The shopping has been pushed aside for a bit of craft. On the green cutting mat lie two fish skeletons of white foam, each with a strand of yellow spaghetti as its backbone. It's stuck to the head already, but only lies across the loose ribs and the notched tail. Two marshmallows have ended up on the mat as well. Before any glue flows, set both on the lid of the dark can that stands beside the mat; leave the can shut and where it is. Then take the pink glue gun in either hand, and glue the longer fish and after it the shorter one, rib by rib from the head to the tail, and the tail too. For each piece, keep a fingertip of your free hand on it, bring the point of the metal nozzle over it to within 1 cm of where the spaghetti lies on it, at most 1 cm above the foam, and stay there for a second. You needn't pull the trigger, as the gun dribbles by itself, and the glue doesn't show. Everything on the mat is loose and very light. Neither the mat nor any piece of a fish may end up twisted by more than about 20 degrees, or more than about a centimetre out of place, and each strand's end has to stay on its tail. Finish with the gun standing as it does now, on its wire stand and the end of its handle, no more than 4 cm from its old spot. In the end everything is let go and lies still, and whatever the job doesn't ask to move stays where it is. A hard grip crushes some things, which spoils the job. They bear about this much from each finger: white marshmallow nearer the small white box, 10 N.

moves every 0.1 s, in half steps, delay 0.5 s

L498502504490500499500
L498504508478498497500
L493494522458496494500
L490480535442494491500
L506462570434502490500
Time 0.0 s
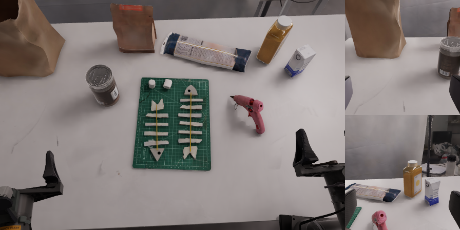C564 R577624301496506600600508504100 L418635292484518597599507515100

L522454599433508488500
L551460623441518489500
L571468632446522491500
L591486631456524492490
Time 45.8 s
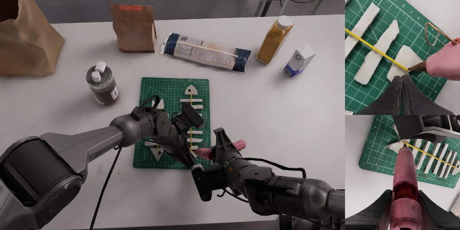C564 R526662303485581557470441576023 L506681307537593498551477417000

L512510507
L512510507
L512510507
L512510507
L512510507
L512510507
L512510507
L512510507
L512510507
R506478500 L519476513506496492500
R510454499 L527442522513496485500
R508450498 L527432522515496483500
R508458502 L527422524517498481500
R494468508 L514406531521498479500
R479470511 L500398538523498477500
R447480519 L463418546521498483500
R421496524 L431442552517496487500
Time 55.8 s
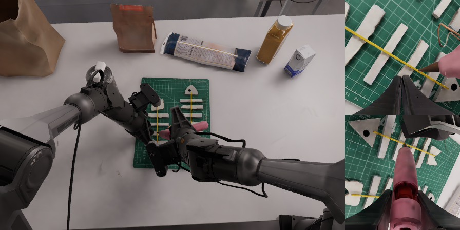C564 R502659316484581556469442575023 L481679322540591500552477417000

R498520528 L497516524494498504500
R493528516 L495532510490498503500
R490530505 L492540498486498505500
R490528503 L492540492486500505500
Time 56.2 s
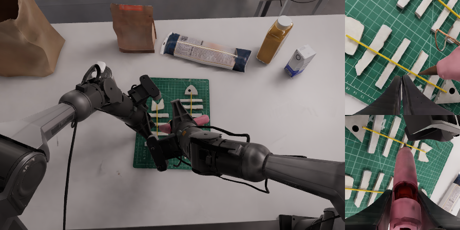C564 R502655319484580557469441575023 L482674327542591505551482416000

R494520502 L494520496492500504500
R498514500 L496512498
R502510498 L496512498
R502510498 L496512498
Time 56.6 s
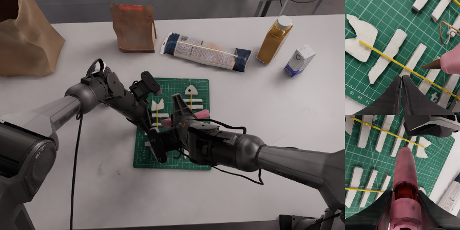C564 R503658323486581557469442575023 L481679330540592502551479417000

R502510498 L496510498
R502510498 L496510498
R502508498 L496510496
R502504498 L496510496
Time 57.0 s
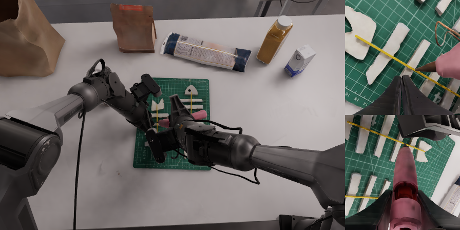C564 R502660324485580558469441575023 L481681329540592498551476417000

L496510498
L496510498
L496510498
L496508498
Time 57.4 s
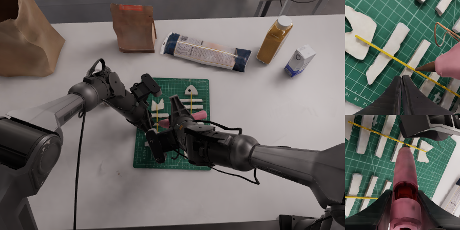C564 R502661324485581557469441575023 L481681329540592498552476418000

L496508498
L496508496
R502480500 L502476506508500498500
R504462500 L505442514516500495500
R506458502 L505438518518500495500
R504460506 L507434522518500493500
R503472518 L508444533514500495500
R500484530 L508456541512500495500
R500492536 L505468544508498496500
R498502538 L502484542502498498500
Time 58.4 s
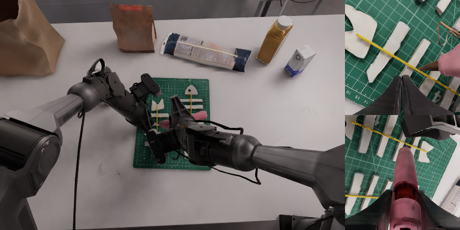C564 R502659323485581557468442575023 L480679330539592499551477417000

R494516528 L501504526496500500500
R491522518 L499518512492500502500
R487522509 L498526500490500501500
R488518505 L496528496490500501500
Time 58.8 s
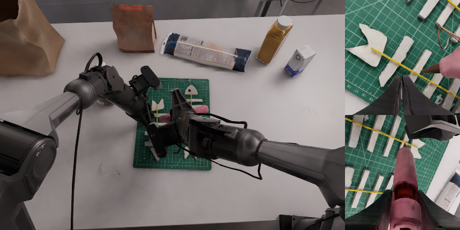C564 R503656326485581557469441575023 L481675334540591505551482416000

R492510504 L498512498
R496506502 L500510496
L500510496
L498510496
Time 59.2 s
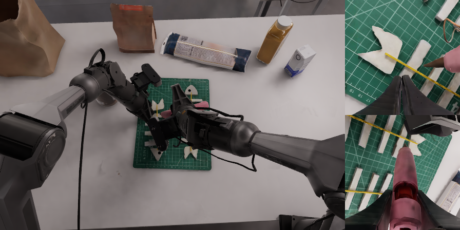C564 R503659330486581557469442575023 L481680337539592501552479417000

L498510496
L498510496
L500510496
L500510496
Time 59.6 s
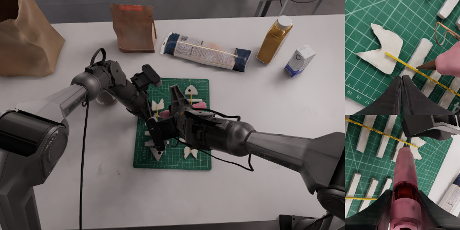C564 R502661331486581557469442575023 L480681337539592498551477417000

L500510496
L498510496
L498510496
L500510496
L500510496
L500510496
L498510496
L498510496
L500510496
L500510496
L500510496
L498510496
R500480500 L504476504506498496500
R502460500 L507444512514498495500
R502456502 L507438516516500495500
R502456508 L509434521516500493500
R503472518 L512442533514500495500
R502484528 L514452543510500495500
R502494536500504502490 L513466547508498496500
R502502538 L510482541502498498500
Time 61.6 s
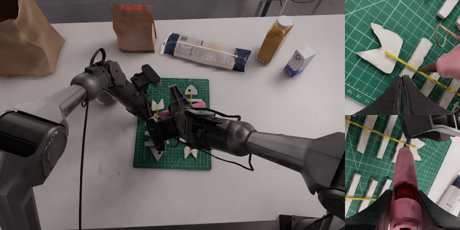C564 R501660331485581557468442575023 L480680337539592499551478417000

R500514530 L505504526496500500500
R495520520 L501516514494500500500
R491520510 L498524502492500502500
R492518508 L498524496492500502500
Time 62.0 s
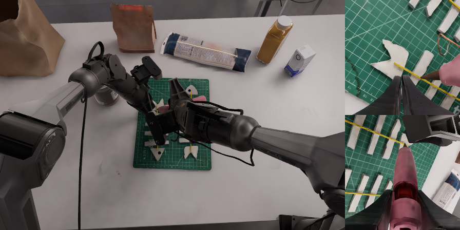C564 R502656334485581557468441575023 L482675342540592504551481416000

R496510506 L500512498
R498504504 L500510498
L500508498
L500508498
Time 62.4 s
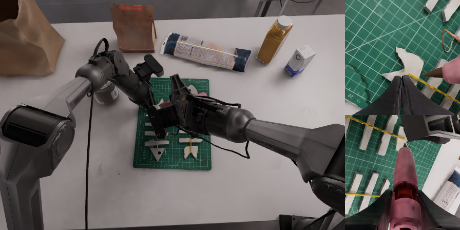C564 R502660337486582556469443576023 L482680345539592500552479417000

L500508498
L500508498
L500508498
L498508498
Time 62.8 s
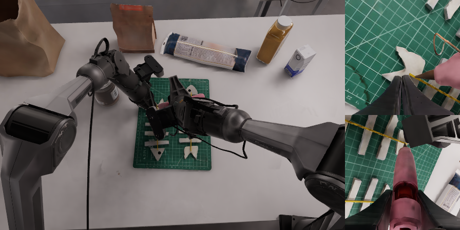C564 R501662338485581557470442575023 L482681345539592498551477417000

L498508498
L500508496
L500508496
L500508498
L498510498
L498508498
L500508498
L500508496
L500508496
L500508498
R502478498 L502490502502498498500
R504458498 L504470506506498496500
R534436498493516510490 L505430512514496495500
R562420498487532521490 L507390518520492493500
R594438497478548531490 L483358509524478495500
R613464494474556535490 L458342496524464497500
R619494489470558536490 L425358476524450499500
R615508488470558536490 L402378464524442499500
R607514490470560540490 L386398455526438499500
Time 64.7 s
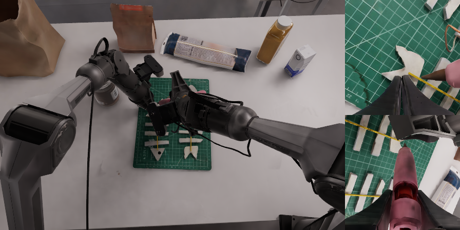C564 R503655339484581557474441577023 L482679345539592500552478418000

R597516491474558543490 L380410453528434502500
R595520493476556543490 L377420449530432502500
R594526495476556543490 L375426447530430502500
R592538497478554541490 L373432445530432502500
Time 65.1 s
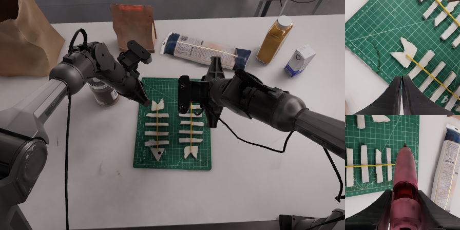C564 R522648339485585551511450586023 L474660342536592516568486428000

R590548497478552541490 L373436443530434502500
R566556498482542533490 L375444441528440502500
R544564499486534527490 L377448441528444502500
R520562497491520516490 L393454448524456501500
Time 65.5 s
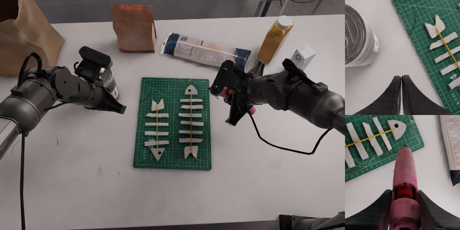C564 R540652338483589543551471581023 L454649332522590537590496456000

R506554496496508508490 L408458455522464501500
R498540496 L434464468518476501500
R498532496 L451468475516484503500
R498520496 L477472489512494501500
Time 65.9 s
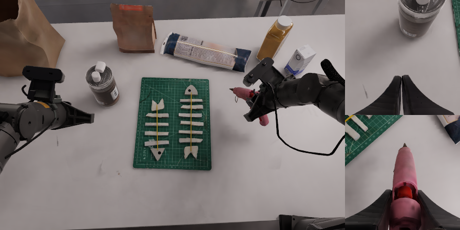C564 R555659338476589539577493564023 L433643321502586551600503491000

R498512494 L492474496510498501500
R496508494 L502476500510500501500
R496508492 L504476500510500501500
R496508492 L502476500510500501500
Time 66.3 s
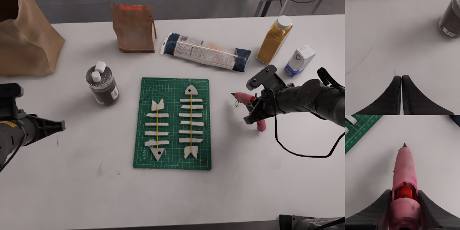C564 R556667338475589539581497559023 L418640313490582556599504512000

R496508492 L502476502510500499500
R498506494 L502482502508500498500
R498504496 L502488502
R498502498 L502492502
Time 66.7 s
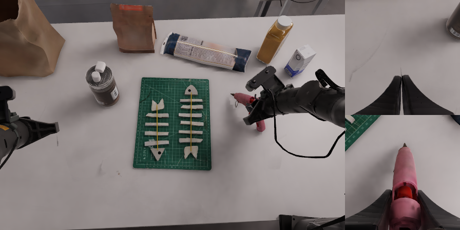C564 R557668339475588539581497559023 L416640312488582556599505515000

L500494502
L500496502
hold
hold
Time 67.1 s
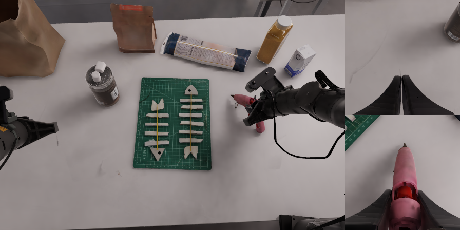C564 R556669338474589538581498559023 L416638312488580559599504515000

R500500500500500500533
R500500500500500500533
R500500498500500500525
R500500500500500500506
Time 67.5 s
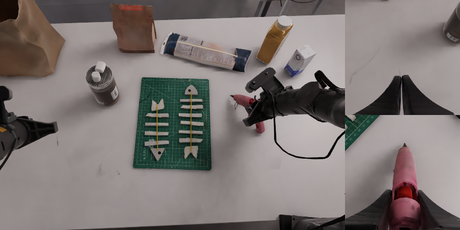C564 R556669338474589538581498559023 L416637312488580559599503515000

hold
hold
hold
R505484490
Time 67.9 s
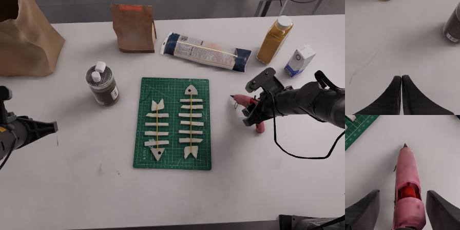C564 R556669338474589538581498559051 L416637312488580560599503515000

R511466483
R522434467
R531410452
R529408446
R527412447
R520432459
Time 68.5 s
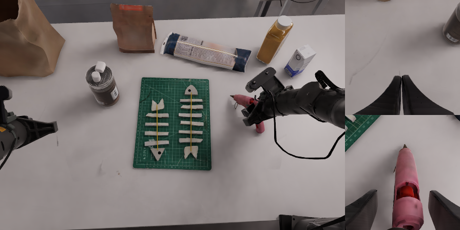C564 R557668338474588539581498559054 L416637312488579560599503515000

R516446471
R509468482
R507482490
R506492496
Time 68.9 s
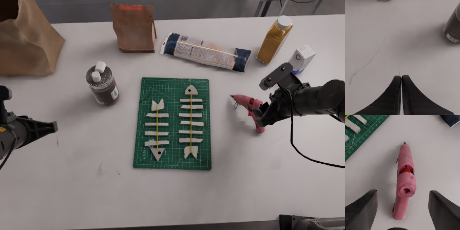C564 R560654331473588539581498559054 L416637312488579560599503515000

R506494498
R506494500
R506494500
R504494500
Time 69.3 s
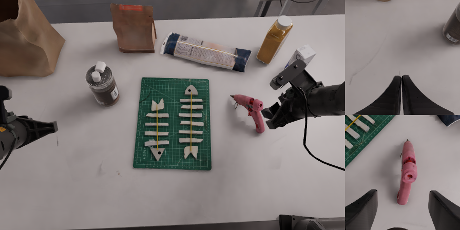C564 R562646327473588538580498559054 L416637312488579560599503515000

R502496500
hold
hold
hold
hold
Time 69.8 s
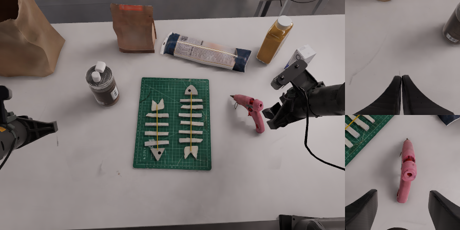C564 R562646326474589538580498559054 L416637312488579560599503515000

hold
hold
hold
hold
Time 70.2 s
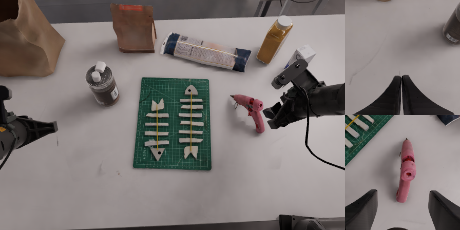C564 R563645326474589538581498559054 L416637312488579560599503515000

hold
hold
hold
hold
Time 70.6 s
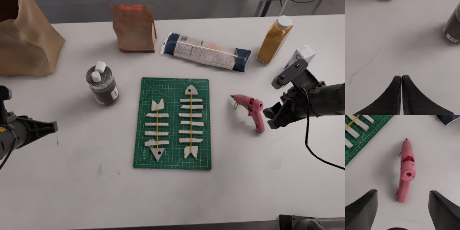C564 R563645326474589538581498559054 L416637312488579560599503515000

hold
